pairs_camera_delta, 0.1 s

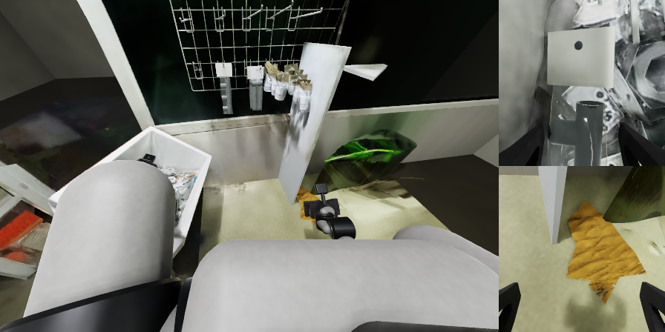R 309 172 682, 14 -6 99, 98 -13 -15, 89. L -512 74 731, -41 29 87, 90 27 33, 53. Base. Camera 918, 0 -70 -71

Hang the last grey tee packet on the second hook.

R: position x=+0 y=+0 z=+0 grip=-1 | L: position x=+1 y=+0 z=+5 rotation rx=+0.1 ry=+0.9 rz=-0.7 grip=+1 | base forward=+0 left=+0 turn_left=+0.0
